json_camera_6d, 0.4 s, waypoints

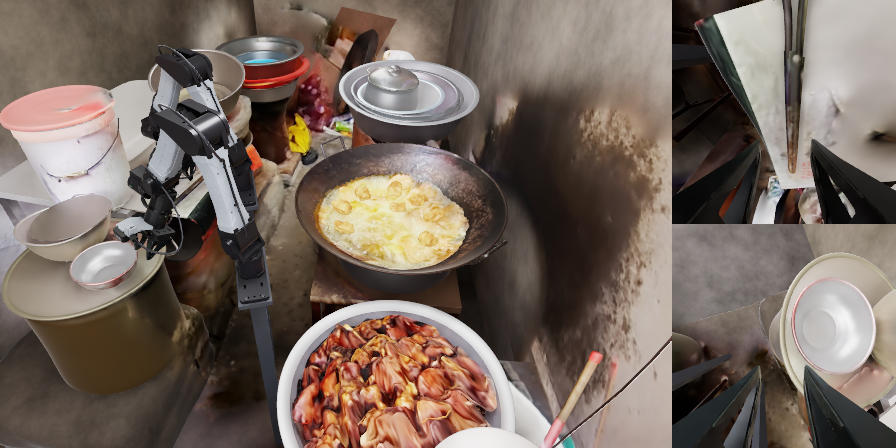R -523 72 1203, -44 84 33, -79 -53 29, 46. L -545 -175 1579, 5 68 73, -93 -24 29, 53. Camera 948, 0 -78 -63
{"right": {"position": [-0.523, 0.072, 1.203], "rotation": [-0.420, 0.134, -0.898, -0.794, -0.533, 0.292], "gripper": 0.046}, "left": {"position": [-0.545, -0.175, 1.579], "rotation": [-0.372, 0.689, -0.622, -0.927, -0.242, 0.286], "gripper": 0.053}}

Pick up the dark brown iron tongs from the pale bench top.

{"right": {"position": [-0.548, 0.083, 1.192], "rotation": [-0.322, 0.140, -0.936, -0.836, -0.506, 0.212], "gripper": 0.046}, "left": {"position": [-0.542, -0.154, 1.591], "rotation": [-0.352, 0.701, -0.621, -0.933, -0.211, 0.290], "gripper": 0.052}}
